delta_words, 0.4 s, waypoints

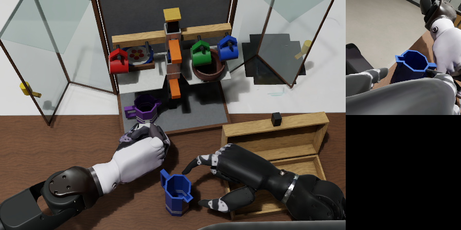R 42 738 236, -86 36 -37, -48 -30 82, 55, tips -26 83 165, -28 157 171, -36 102 114, -47 103 106, -63 105 95. L -50 765 370, 1 32 95, 99 13 -6, 30, tips 15 104 154, 13 160 153, 27 113 100, 43 111 100, 65 111 101. Camera 858, 0 89 46, 100 0 0

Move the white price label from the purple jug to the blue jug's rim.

R right 0 tipaway 0 open 6t500500500i500499500 L left 13 up 21 near 65 cw 27 tipleft 1 close 15t500500500i500500500m500500500
